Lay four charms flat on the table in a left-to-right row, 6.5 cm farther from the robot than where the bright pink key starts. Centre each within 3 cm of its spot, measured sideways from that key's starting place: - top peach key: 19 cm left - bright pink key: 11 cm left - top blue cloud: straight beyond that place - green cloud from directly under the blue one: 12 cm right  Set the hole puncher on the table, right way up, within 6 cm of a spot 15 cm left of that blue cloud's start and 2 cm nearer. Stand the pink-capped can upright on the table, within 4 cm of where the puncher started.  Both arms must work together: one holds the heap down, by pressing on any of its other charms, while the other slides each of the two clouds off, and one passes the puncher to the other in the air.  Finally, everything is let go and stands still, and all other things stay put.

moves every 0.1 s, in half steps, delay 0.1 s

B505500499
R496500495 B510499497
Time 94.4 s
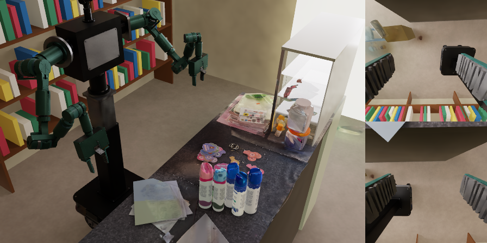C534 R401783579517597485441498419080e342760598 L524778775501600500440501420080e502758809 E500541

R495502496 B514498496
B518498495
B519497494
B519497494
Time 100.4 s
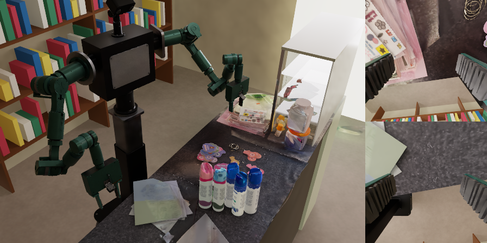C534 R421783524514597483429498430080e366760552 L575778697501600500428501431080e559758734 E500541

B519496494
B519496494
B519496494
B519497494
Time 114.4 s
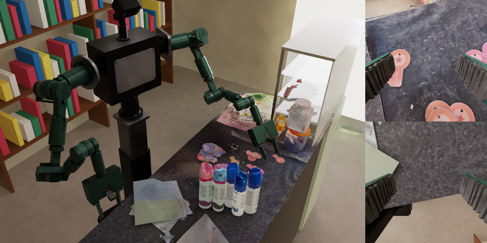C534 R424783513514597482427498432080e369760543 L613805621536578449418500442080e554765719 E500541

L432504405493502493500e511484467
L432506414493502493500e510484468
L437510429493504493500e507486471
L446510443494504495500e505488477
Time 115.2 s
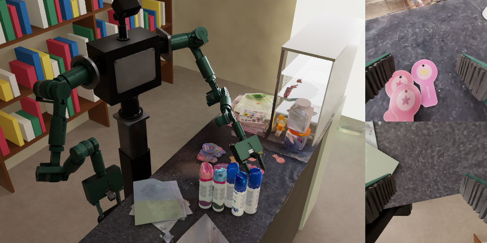C534 R424783513514597482427498432080e369760543 L591808595539571441417500445080e556761709 E500541

hold
hold
hold
L503498497499500501460
L507498495499500501460
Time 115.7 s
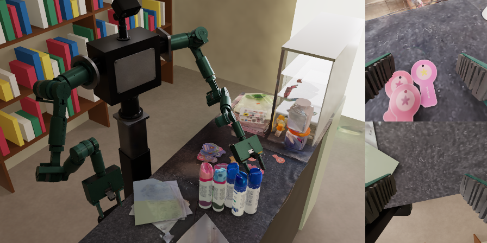C534 R424783513514597482427498432080e369760543 L591808595539571441417500445075e556760709 E500541

L506502497500500500460
L503506500500500500460
L500508500500500500460
L499510499500500500463
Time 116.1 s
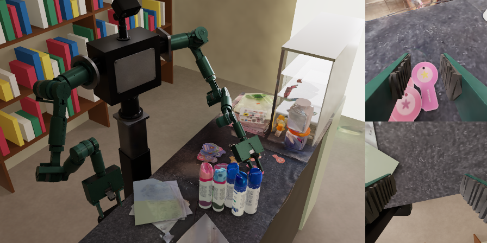C534 R424783513514597482427498432080e369760543 L592808594539571441417500444031e556760709 E500541

L500510500500500500475
L500508500500500500486
L500512500
L500518500
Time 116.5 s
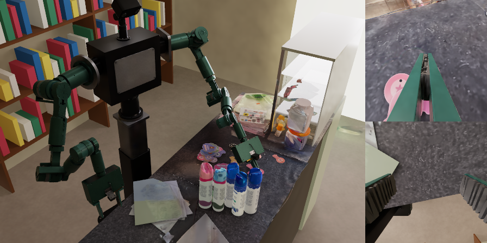C534 R424783513514597482427498432080e369760543 L592810594539570441417500444000e556760709 E500541

L500520500
L499520499
L490512491
L484502482
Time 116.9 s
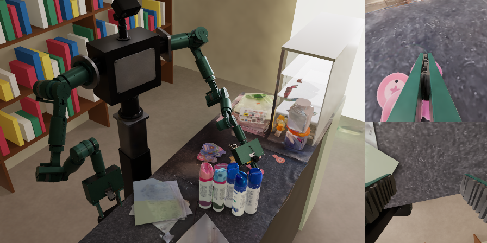C534 R424783513514597482427498432080e369760543 L592813593540570441417500445000e555761708 E500541

L479502478
L485502487
L498500485
L509502478
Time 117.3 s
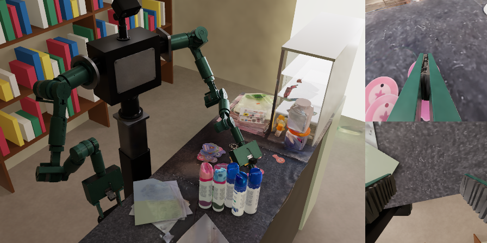C534 R424783513514597482427498432080e369760543 L590813590540570440417500445000e553760705 E500541

L509500476
L515500481
L522502485
L526502486
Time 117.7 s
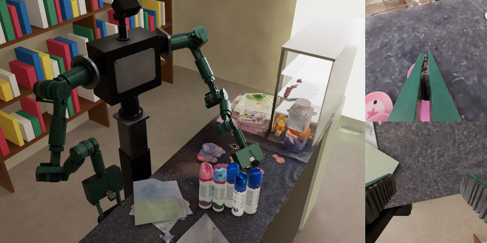C534 R424783513514597482427498432080e369760543 L592813585539570440417499445000e553758700 E500541

L517500491
L515500492
L522502490
L528500487
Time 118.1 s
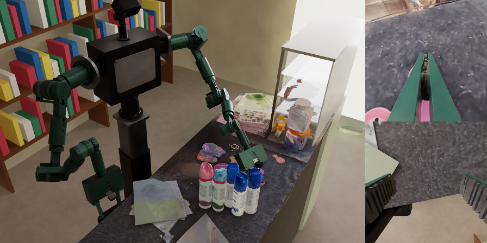C534 R424783513514597482427498432080e369760543 L596813583539570440417499445000e554756697 E500541

L517500491
L517500494
L524502495
L528502496
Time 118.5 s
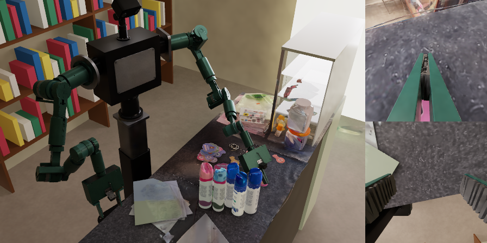C534 R424783513514597482427498432080e369760543 L600813581539570440417499445000e555753695 E500541

L518500498
L518500501
L524502503
L530502503
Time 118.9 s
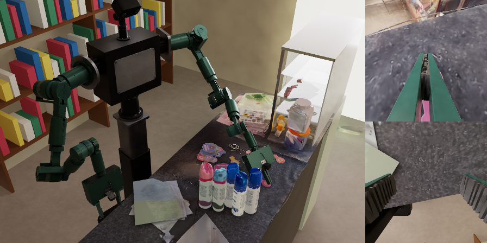C534 R424783513514597482427498432080e369760543 L605813580539570440417499445000e557752693 E500541

L520502502
L519500506
L523500510
L527502511
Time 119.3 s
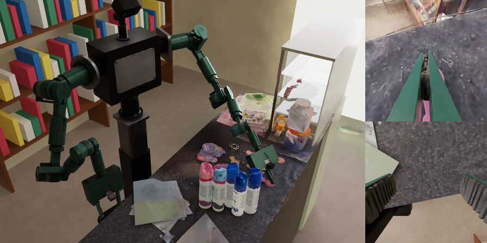C534 R424783513514597482427498432080e369760543 L609813581539570440416499445000e559750693 E500541

L517502508
L517502511
L521502516
L524500519
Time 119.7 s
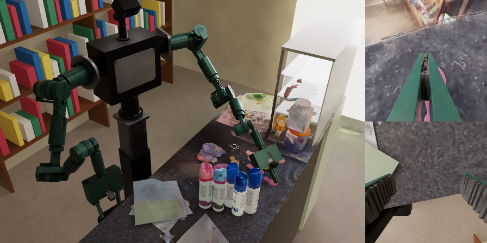C534 R424783513514597482427498432080e369760543 L614813583539570440416499445000e561750694 E500541

L515502513
L513502515
L514502521
L518502525
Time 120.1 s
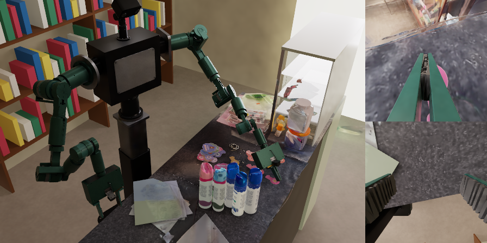C534 R424783513514597482427498432080e369760543 L617813586539570440416499445000e563750697 E500541

L512502516
L509502519
L510502525
L511504529
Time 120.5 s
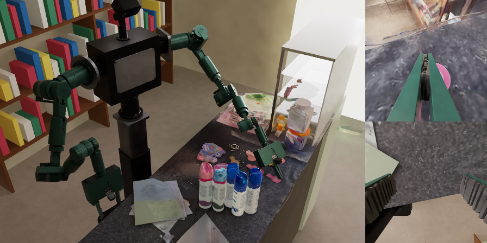C534 R423783513514597482427498432080e369760543 L620813590539570440416499445000e565751701 E500541

L507504520
L505502521
L503502527
L504504531
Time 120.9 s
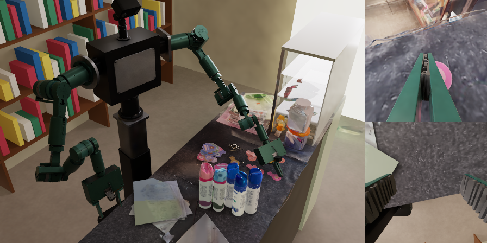C534 R423783513514597482427498432080e369760543 L621813595539570440416499445000e567752706 E500541

L504502522
L504502522
L503504527
L504504531
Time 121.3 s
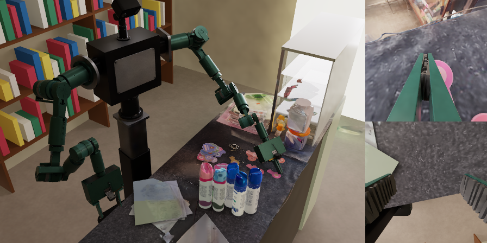C534 R423783513514597482427498432080e369760543 L621813599539570440416500445000e568754711 E500541

L504502522
L503502524
L501502528
L504504531
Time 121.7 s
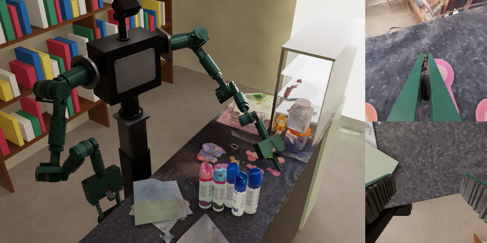C534 R423783513514597482427498432080e369760543 L622813604539570440416500445000e569755716 E500541

L504504522
L502502521
L503502527
L503502530
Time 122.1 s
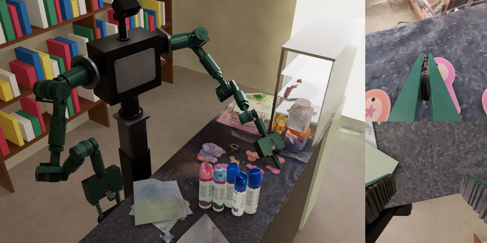C534 R423783513514597482427498432080e369760543 L622813609539570440416499445000e570756721 E500541

L503504524
L502492513500500500514
L499478504500502500509
L500474503500502500505
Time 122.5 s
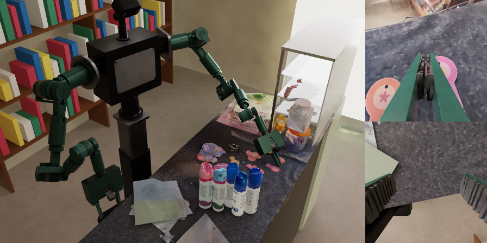C534 R423783513514597482427498432080e369760543 L623813613539570441417500445007e571756725 E500541

L500472503
L500482503
L499488501500506500518
L496490504500510500518
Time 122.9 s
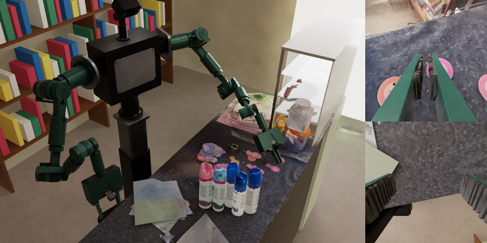C534 R423783513514597482427498432080e369760543 L623809614538571440416500446012e573754726 E500541

L497486506500510500527
L497486506500510500518
L497488506500508500528
L497488506500508500518
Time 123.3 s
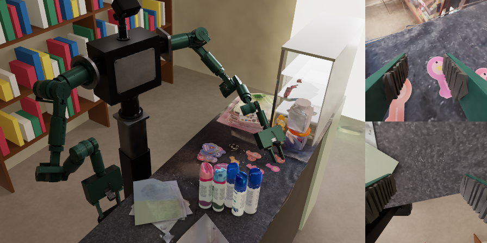C534 R423783513514597482427498432080e369760543 L622806615534571438412500452048e576752729 E500541

L499492504500506500510
hold
hold
hold
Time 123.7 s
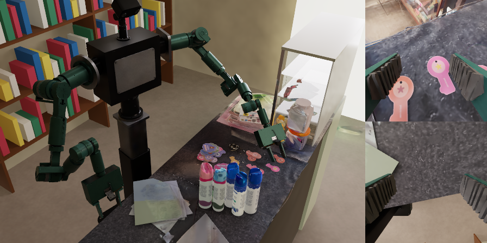C534 R423783513514597482427498432080e369760543 L622805616532571437411500455062e577751731 E500541

hold
L497496503500504500518
L496490504500508500518
L499492504500506500510
hold
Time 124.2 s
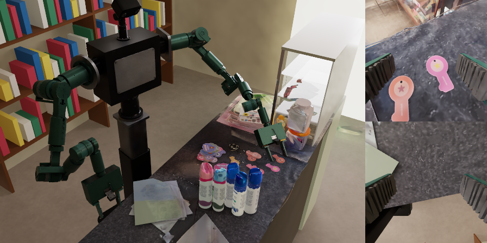C534 R423783513514597482427498432080e369760543 L621804616529571436409500458080e578750732 E500541

hold
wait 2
R514504505499496499500e503502503
R548512525495486493500e509508514
R589522551492474488500e513516528
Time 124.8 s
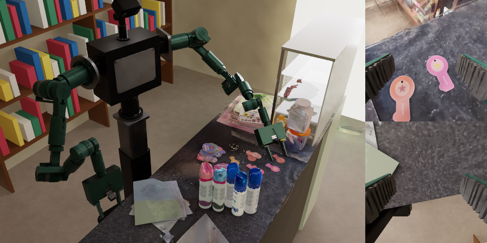C534 R425784513515597481428498430080e369760544 L621804617529571436409500459080e579750732 E500541

R626528585492462479500e519520539
R647522620492454474500e521522546
R652512651494452468500e524522548
R641498669498454466500e521518549
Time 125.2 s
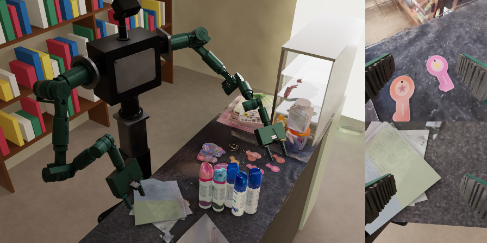C534 R452789533536592483451503413080e373764551 L621804617529571436409500459080e579750732 E500541

R616486667501458469500e519514542
R583480640503466473500e516510533
R547484588503480481500e508508521
R517492535501492493500e503502508
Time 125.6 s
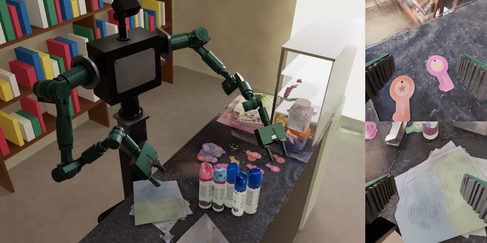C534 R474786564558582497478511403080e376767559 L621803617529571436409500459080e579750732 E500541

R503498508
hold
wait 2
R507502507e506500503
R527508521503492497500e510500507
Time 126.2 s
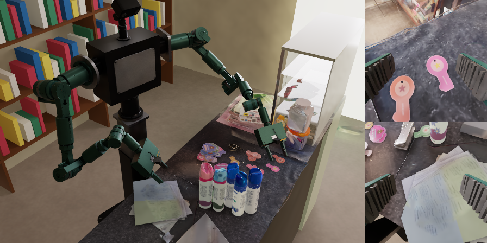C534 R475785567559581498480512403080e377767560 L621803617529571436409500459080e579750732 E500541

R552514541504480493500e516502512
R571518562505472488500e524502519
R586520581506468484500e531500523
R595522595506466481500e537498525
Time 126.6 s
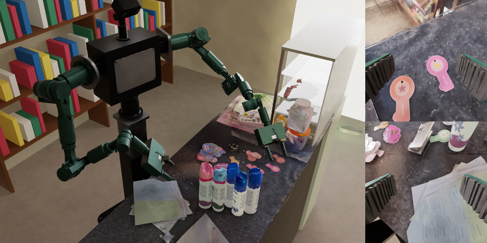C534 R487789577564577509496515401080e380767563 L621803617529571436409500459080e579750732 E500541

R598524603505466480500e541496529
R597526607503470479500e543496531
R591526605502472477500e543494531
R583528599499476477500e540492531
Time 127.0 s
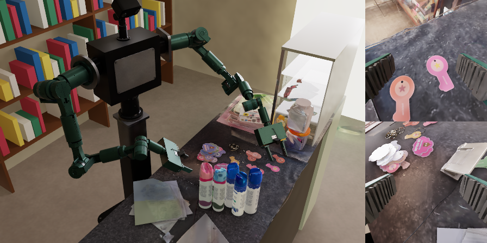C534 R507795598570566527523515404080e388767569 L621803617529571436409500459080e579750732 E500541

R572530590496482478500e538492529
R562530578493484478500e534492528
R550528561492488482500e531492525
R538524548494494486500e527492521
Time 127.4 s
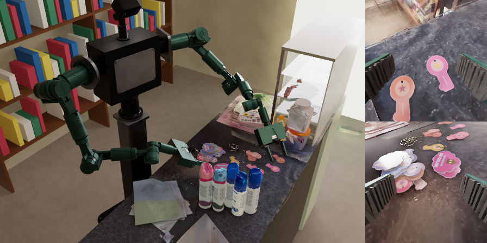C534 R522802615576555535538506408080e395765575 L621803617529571436409500459080e579750732 E500541

R526518534494496489500e519494515
R515510519494496495500e512496508
R506502508e507498504
hold
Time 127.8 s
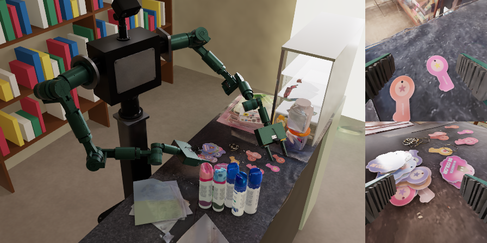C534 R526805621578552535541500409080e399764578 L621803617529571436409500459080e579750732 E500541

hold
hold
hold
R507498495500500500460
R514494491500500500460
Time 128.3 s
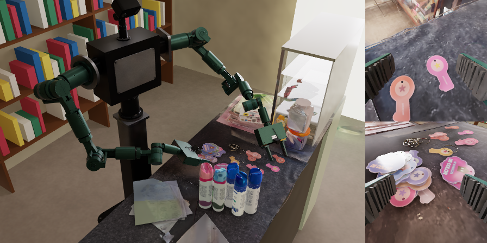C534 R527805621578552535541500409076e399764578 L621803617529571436409500459080e579750732 E500541

R511494494501500499460
R506500500501500499460
R504504501500500500460
R503504503500500500462
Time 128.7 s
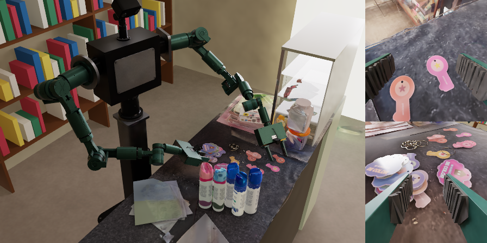C534 R528804620578552535541500409032e401763577 L621803617529571436409500459080e579750732 E500541

R503504503500500500474
R504504501500500500485
R504504501
R504508501
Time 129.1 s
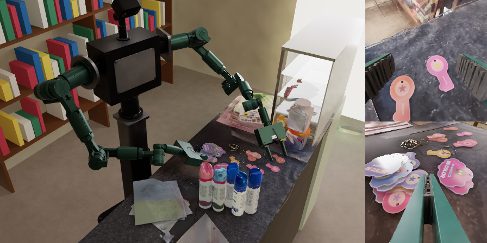C534 R529805621578552535541500409000e402762578 L621803617529571436409500459080e579750732 E500541

R501512501
R501508501
R501508501
R500510500
